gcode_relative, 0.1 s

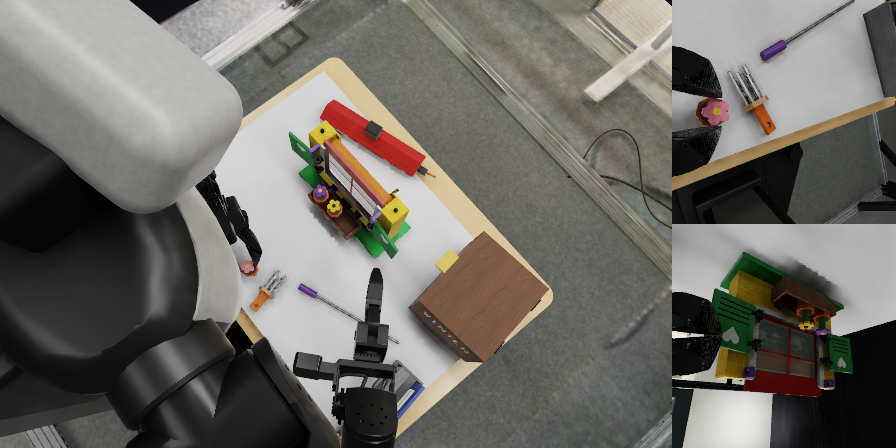R 270 -166 172, 67 66 -34, 24 24 94, 0. L 83 27 68, -14 -56 -82, -97 26 -1, 28. Camera 117 -236 1142, 15 19 -97, 78 -62 0

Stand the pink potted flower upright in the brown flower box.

T2 G91 G1 X4.4 Y-1.3 Z10.8 A-0.3 B0.1 C0.5 S20.6
